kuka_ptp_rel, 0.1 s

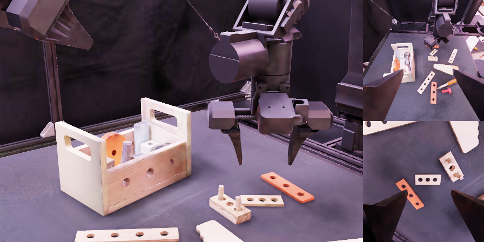R joints 10 97 70 -63 0 -49, -20 -180 83, 1 -1 -100, 60 80 -1, 76. L joints 1 69 74 -43 0 1, 28 122 303, 6 -79 -62, -100 -7 -1, 86. Camera -483 320 389, 76 -55 -34, -58 -81 0

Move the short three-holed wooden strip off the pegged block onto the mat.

END
